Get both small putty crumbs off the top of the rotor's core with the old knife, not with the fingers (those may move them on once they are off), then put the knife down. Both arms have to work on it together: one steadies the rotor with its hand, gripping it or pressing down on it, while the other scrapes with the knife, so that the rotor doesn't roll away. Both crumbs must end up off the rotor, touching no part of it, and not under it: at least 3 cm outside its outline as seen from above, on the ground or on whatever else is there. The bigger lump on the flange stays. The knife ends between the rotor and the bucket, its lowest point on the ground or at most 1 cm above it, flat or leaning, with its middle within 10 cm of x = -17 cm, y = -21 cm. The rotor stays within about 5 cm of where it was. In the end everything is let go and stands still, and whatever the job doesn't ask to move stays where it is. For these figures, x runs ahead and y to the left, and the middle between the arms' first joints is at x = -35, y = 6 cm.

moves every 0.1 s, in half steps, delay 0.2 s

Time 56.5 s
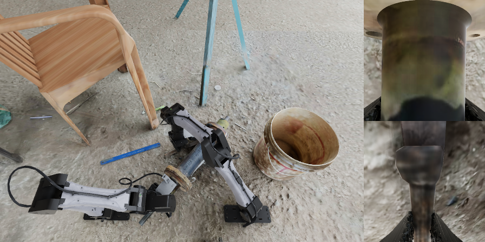C559 R494737352504595469543471414017 L484725293531587538578499437058

R497498491494506499490 L512490512507500493490
R497498491496506501490 L512490512507500493490
R497498491496506501490 L512490512507500493490
R497498491496506501490 L512490512507500493490
R497496493496506501490 L512490512507500493490
R495496493496506501490 L512490512507500493490
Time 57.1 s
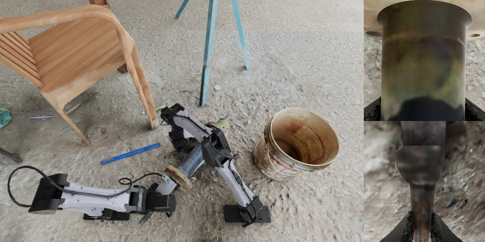C559 R495737352504595469541470414017 L484725293531587538578499437058

R497496495496506501490 L512488512507500493490
R497496495 L512490512507500493490
R497496495 L512490514507500493490
R499496496 L512490512507500493490
R499496496 L512490512507500493490
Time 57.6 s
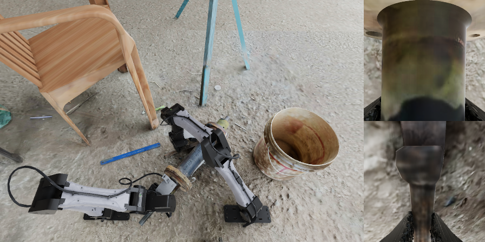C559 R495737351504595468541469414017 L484725293531587538578499437058

R498496498 L512490512507500493490
R500496498 L512488512507500493490
R500496498 L512490512507500493490
R500496498 L512490514507500493490
R500496498 L512490512507500493490
R500496498 L512488512507500493490
R500496498 L512490512507500493490
R493494491495500505490 L512490512507500493490
R484492485490498511490 L512490512507500493490
R484492487492492513490 L512490512507500493490
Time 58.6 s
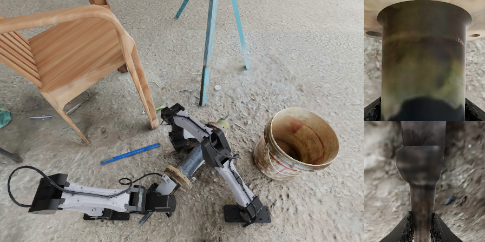C559 R494737351502594467540469414017 L484725293531587538578499437058

R483494491496486514490 L512488512507500493490
R481496491498476514490 L512490512507500493490
R477500492503466517490 L512490512507500493490
R476504496508458515490 L512488512507500493490
R477508504512454516490 L512488512507500493490
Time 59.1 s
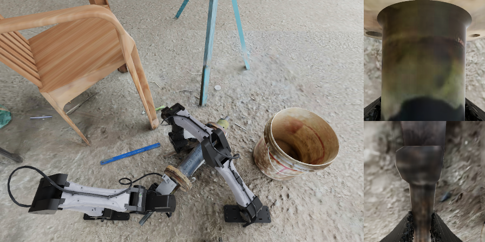C559 R494736350501594465543468416017 L484725293531587538578499437058

R476512508516448515490 L512490514507500493490
R476512512518444515490 L512490514507500493490
R479514517520442513490 L512488512507500493490
R481514519520444513490 L512490512507500493490
R482514521518444511490 L512490512507500493490
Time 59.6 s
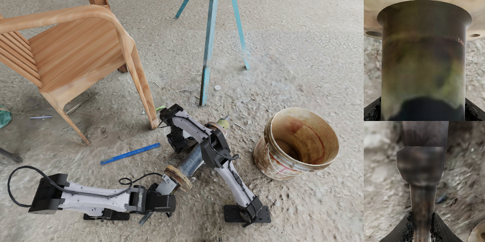C559 R493736349505594466561471426017 L484725293531587538578499437058

R484514522518444511490 L512490512507500493490
R484514522518444511490 L512488512507500493490
R484512524518446511490 L512490512507500493490
R486512522517448509490 L512488512507500493490
R486512522517448509490 L512490512507500493490
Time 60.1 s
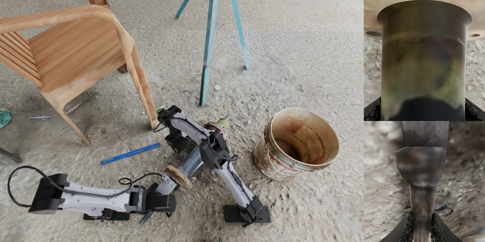C559 R493737349509595471580476445017 L484725293531587538578499437058

R489512520515452506490 L512490514507500493490
R489510520515456506490 L512490512507500493490
R489510520515464505490 L512490512507500493490
R489510520516472503490 L512490512507500493490
R487510520514478504490 L512490512507500493490
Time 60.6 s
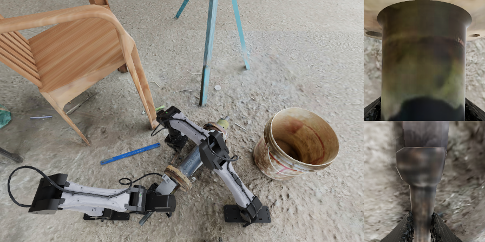C559 R494737350513596476591479464017 L484725293531587538578499437058

R487508518514484504490 L512488512507500493490
R487508516514486504490 L512490512507500493490
R487508516514488502490 L512488512507500493490
R485508518512490502490 L512490512507500493490
R485508518512490504490 L512490512507500493490
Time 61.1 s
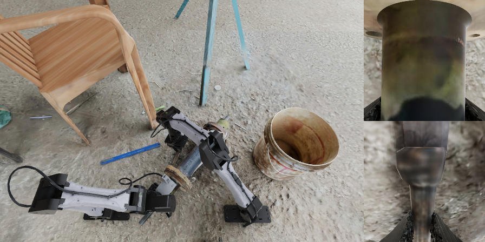C559 R494737350514596478593480469017 L484725293531587538578499437058

R483508518512490504490 L512488512507500493490
R483508518512490504490 L512490512507500493490
R483508518512492504490 L512490512507500493490
R483508518512492504490 L512490512507500493490
R483508518512492504490 L512490512507500493490
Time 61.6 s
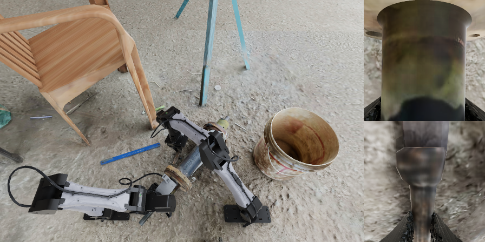C559 R494737350514597478593480470017 L484725293531587538578499437058

R483508518512492504490 L512490512507500493490
R483508518512492504490 L512488512507500493490
R485508516512492502490 L512488512507500493490
R488506512510494502490 L512490512507500493490
R492504509506496501490 L512488512507500493490
R495504507 L512488512507500493490
R497502506 L512490512507500493490
R497502506 L512490512507500493490
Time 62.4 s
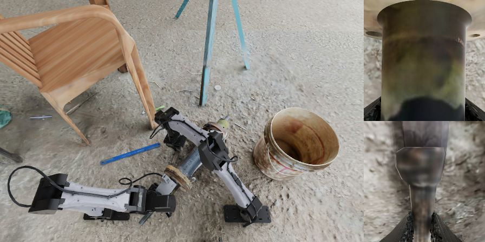C559 R492738351513597482594482472017 L484725293531587538578499437058

R497502506 L512490512507500493490
R497502506 L512488512507500493490
R497502506 L512490512507500493490
R497502506 L512490512507500493490
R497502504 L512490512507500493490
R498502502 L512488512507500493490
L512490512507500493490
L512490512507500493490
L512488512507500493490
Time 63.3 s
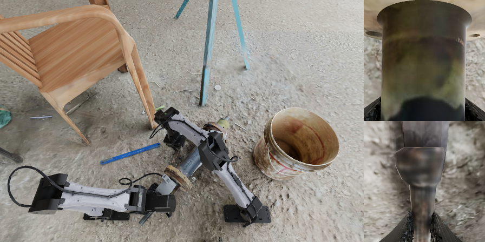C559 R492738352513598483595482472017 L484725293531587538578499437058

L512490512507500493490
R500500500504500501490 L512490512507500493490
R500498500508500499490 L512490514507500493490
R498484502513506508490 L512488512507500493490
R493466503516510517490 L512490512507500493490
R483440507520516529490 L512488512507500493490
R470424513520520542490 L512488512507500493490
R462416508517530547490 L512490512507500493490
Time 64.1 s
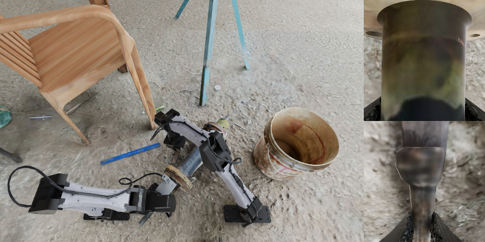C559 R492736352511599488595486472017 L484725293531587538578499437058

R459412502512536551490 L512490512507500493490
R465410492510540550490 L512490512507500493490
R474406488510540550490 L512490514507500493490
R485410481510536548490 L512490512507500493490
R490414476509532544490 L512490512507500493490
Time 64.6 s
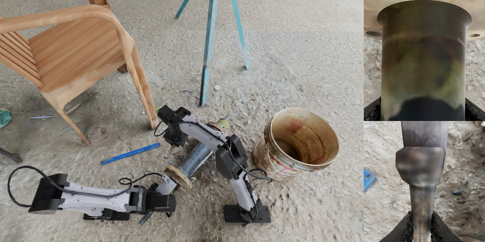C559 R488719351486599502590513458017 L484725293531587538578499437058

R491432480508526538490 L512488512507500493490
R492450485505520533490 L512490512507500493490
R489474492502514525490 L512490512507500493490
R486486496501510518490 L512490514507500493490
R484492501499506516490 L512490512507500493490
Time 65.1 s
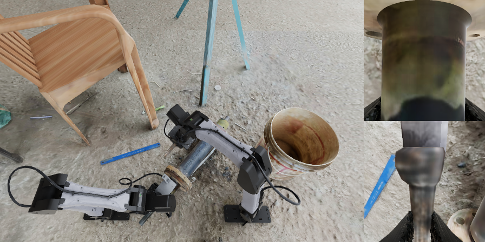C559 R490704347469594512578532446017 L484725293531587538578499437058

R486494502500504514490 L512490512507500493490
R486492502500502514490 L512488512507500493490
R486492502500502512490 L512490512507500493490
R486490502500502512490 L512490512507500493490
R486490502500502512490 L512490512507500493490
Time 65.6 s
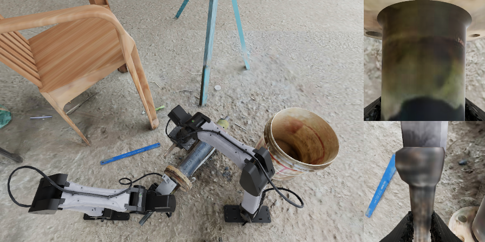C559 R490704346468594513576533444017 L484725293531587538578499437058

R486490500500502512490 L512490514507500493490
R486490502500502512490 L512488512507500493490
R486490502500502512490 L512490512507500493490
R486490502500502512490 L512490512507500493490
R486490502500502512490 L512490512507500493490
R486490502500502512490 L512490512507500493490
R490492500500500510490 L512490512507500493490
R494494501501500508490 L512490512507500493490
R496498501 L512490512507500493490
L512490512507500493490
L512490512507500493490
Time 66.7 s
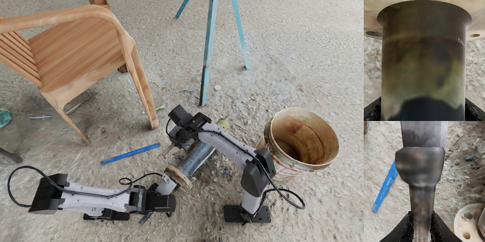C559 R489703346464592513574537444017 L484725293531587538578499437058

L512488512507500493490
L512490512507500493490
L512490512507500493490
L512488512507500493490
L512488512507500493490
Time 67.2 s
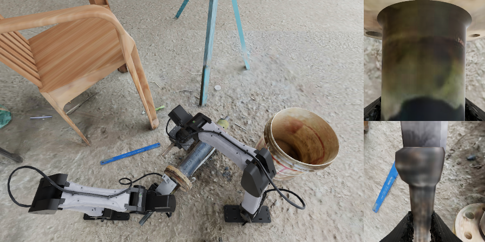C559 R488703346463592513574538444017 L484725293531587538578499437058

L512490512507500493490
R509496495500496500490 L512490512507500493490
R516492490500494502490 L512490512507500493490
R547478473501480506490 L512490512507500493490
R574466457502468511490 L512488512507500493490
R601460439506456511490 L512490512507500493490
R610462420510448512490 L512490512507500493490
R607486390512448504490 L512490512507500493490
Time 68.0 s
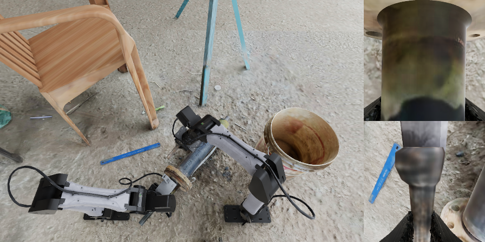C559 R496699342458590511575542449017 L484725293531587538578499437058

R600508370512450498490 L512490512507500493490
R589532362511462492490 L512488512507500493490
R584544366510474489490 L512488512507500493490
R577564373506484485490 L512490512507500493490
R578578381503490478490 L512490512507500493490
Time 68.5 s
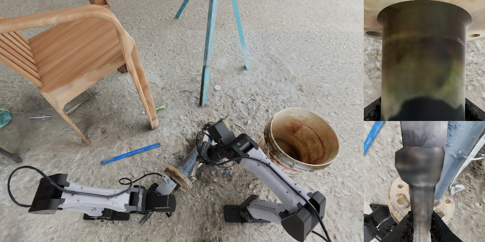C559 R516695321450586511582551473017 L484725293531587538578499437058

R572600404502496476490 L512488512507500493490
R567616424500500476490 L512488512507500493490
R552622456498504477490 L512488512507500493490
R533612483497506481490 L512490512507500493490
R509580509504506490490 L512490512507500493490
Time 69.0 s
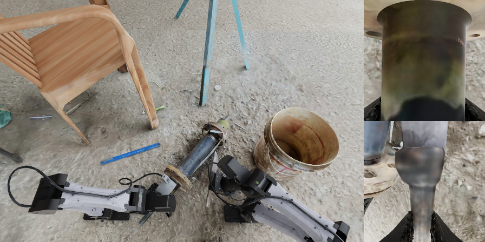C559 R529713297454588509587547484017 L484725293531587538578499437058

R495558519507504497490 L512490514507500493490
R489532520510502500490 L512490512507500493490
R489516518508502499490 L512488512507500493490
R494506515508502499490 L512488512507500493490
R498504514505502497490 L512490512507500493490
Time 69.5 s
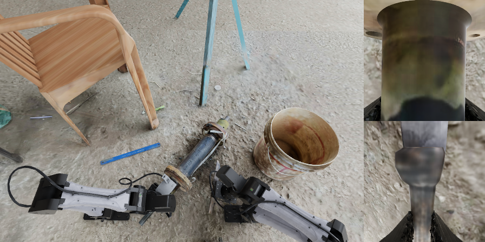C559 R532727295458591508589543481017 L484725293531587538578499437058

R502506511503502494490 L512490512507500493490
R503506509503502494490 L512488512507500493490
R503506509503500494490 L512490512507500493490
R503506507503502494490 L512490512507500493490
R505506507503500494490 L512488512507500493490
R505508507503500494490 L512490512507500493490
R505506507503500494490 L512490512507500493490
R505506507503500494490 L512488512507500493490
R503506507503500494490 L512490512507500493490
R503506507503500494490 L512490512507500493490
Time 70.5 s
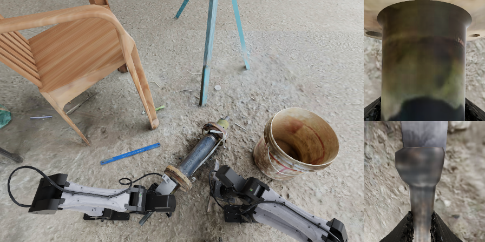C559 R531728296457590510588544481017 L484725293531587538578499437058

R505506507503502494490 L512488512507500493490
R505506507503500494490 L512490512507500493490
R505506507503500494490 L512490512507500493490
R505506507503500494490 L512488512507500493490
R505504507503500494490 L512488512507500493490
R505506507503500494490 L512490512507500493490
R505506507503500494490 L512490512507500493490
R503506507503500494490 L512490512507500493490
R503506507503500494490 L512490514507500493490
R505504507503502494490 L512488512507500493490
R505506507503500494490 L512490512507500493490
R505506507503500494490 L512488512507500493490
R505506507503500492490 L512490512507500493490
R505504507503500494490 L512490512507500493490
R505504507503502494490 L512488512507500493490
R505504507503500494490 L512490512507500493490
R505506507499498492505 L512490512507500493537
R503506509497496491500 L512488512507500493537
R500506514489486490500 L510490512507500493532
R497504522482476489500 L509490508505500495500
R487494528473462494500 L508486501505500495500
R477484527469450503500 L507480495
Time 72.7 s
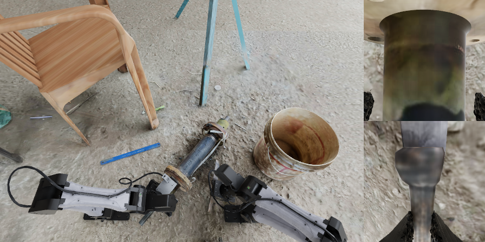C559 R532730297461592506590539480017 L484725294532586539578500437093

R478482523468444513500 L503448484
R482486513465442519500 L496418475
R490484500469450517500 L484380485501498494500
R494486487473458516500 L471360503501494492500
R500498476480472511500 L446370534501486496500
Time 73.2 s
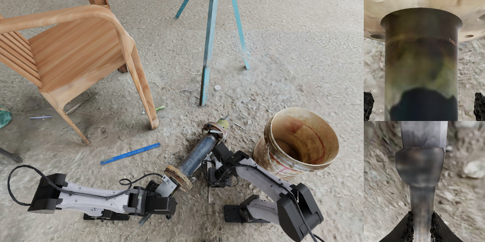C559 R529731306462590481592538493017 L484720292532586540576501436093

R503512470481482505500 L426390555500482502500
R504522472482490501500 L417414566501480506500
R506530475482492499500 L418426558499484508500
R506532477484494497500 L433442538497492506500
R505532481488496500500 L448450524495498503500
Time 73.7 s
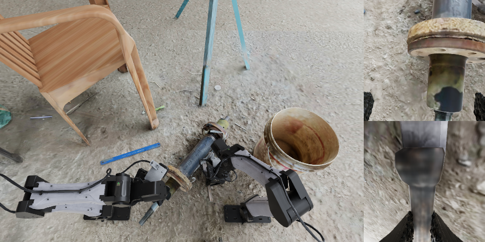C559 R527732306460587472590543503017 L476699302531584545584498446093

R506524487488500500500 L467462507
R509518491486500498500 L480468497496506499500
R516514501484504497500 L491474491496506497500
R521512507485508495500 L495476491497504495500
R526510512487512494500 L499474492497504493500
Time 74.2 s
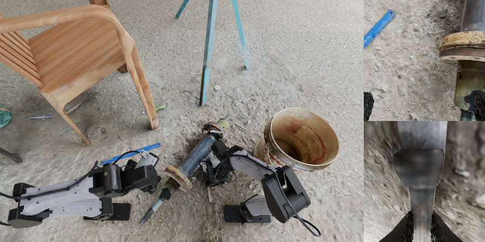C559 R527735306458586471589545504017 L468695308525585546587502450093

R526506512487514494500 L501474492497504491500
R527504510487516494500 L501474492497504491500
R527502506487516494500 L501474492497502491500
R526502502485516494500 L501474492497502491500
R527502498485516494500 L501474492497502491500
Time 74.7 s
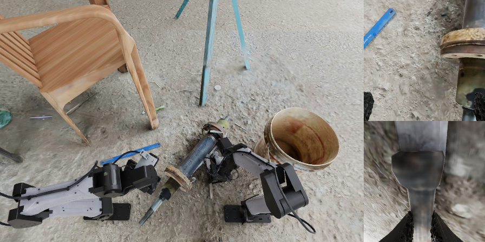C559 R531736310455586475589546496018 L467695308524585546586503449093

R526502492485518495500 L501474492497502491500
R526502488485518495500 L501474492497502491500
R527504480485520495500 L501474492497502491500
R526502476485520495500 L501478494499502492500
R526502474484522497500 L499486496
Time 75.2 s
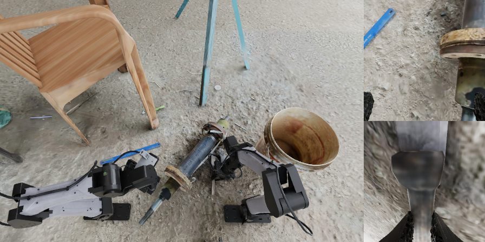C559 R535736314453586480588545486018 L467694307525585546586502449093

R524502474484522497500 L499496496
R523502471484520497500
R521502471484520499500
R523502471484514499500
R523502469484510499500 L502498498
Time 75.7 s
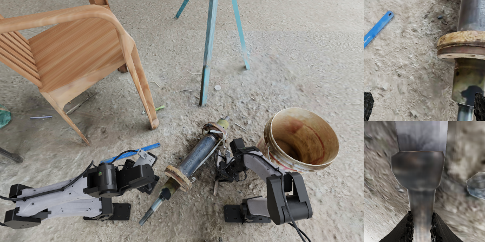C559 R539736314450586486585545474017 L467692307527585545586500449093

R517502468484504499500
R512502463484500499500
R506502464480498485500
R501504466478498472500
R499506469474498447500
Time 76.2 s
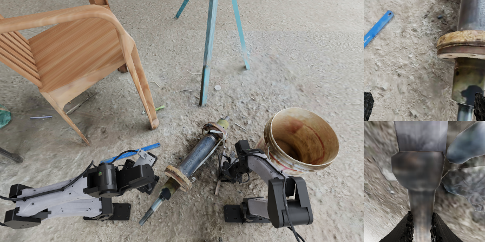C559 R542736314450586490583545468017 L467692307527585545586500449093

R498508477473502429500
R503506484476506425500
R517510484477512427500
R531508481481516444500
R536504477482514461500
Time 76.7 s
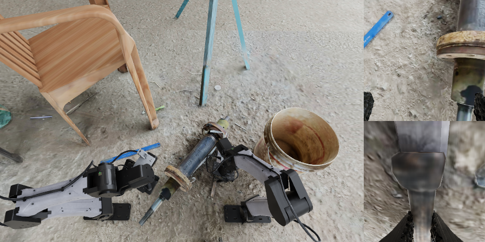C559 R537738313475595483594520473018 L467691307528585545586499449093

R536500475482510471500
R532500475481504477500
R530500474483502479500
R528500476483500481500
R528500474483500481500
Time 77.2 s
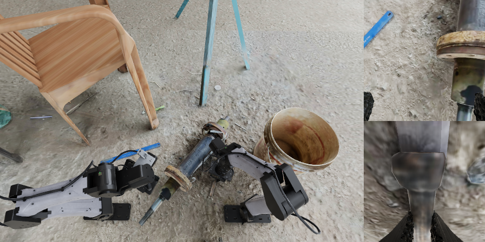C559 R537739314485597483594508466018 L467691307528585545586499449093

R528500474483500481500
R528500474483500481500
R528500474483500481500
R528500474483500481500
R526500474484500483500
R524500474486500484500
R522500475488500488500
R518500475487500490500
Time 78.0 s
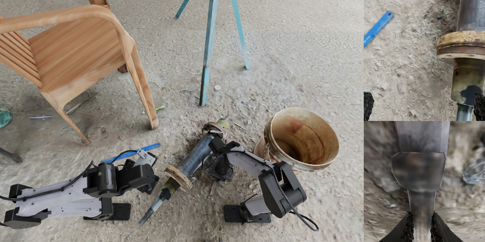C559 R538739314488597481594505466018 L467691307528585545586499449093

R516500474487500490500
R516500476489500492500
R516500476489500492500
R516500476489500492500
R516500476489500492500
R516500476489500492500
R516500476489500492500
R514500476489500492500
R509500481491500494500
R504500486494500497500
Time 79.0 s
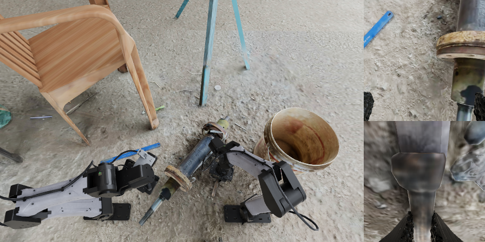C559 R540739313492597479594501466018 L467691307528585545586499449093

R502500490
R502500490
R502500490
R502502488
R502502490
R502502490
R502500490
R502500490
R502502490
R502502490
R502500490496500499523
R502500490496500499523
R499502494498498502513
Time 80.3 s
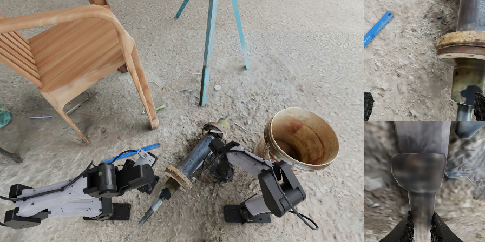C559 R541739312493597478594499466022 L467691307528585545586499449093

R496502499
R494502501
R493502503
R494496501499498504500
R494490499
R494470499
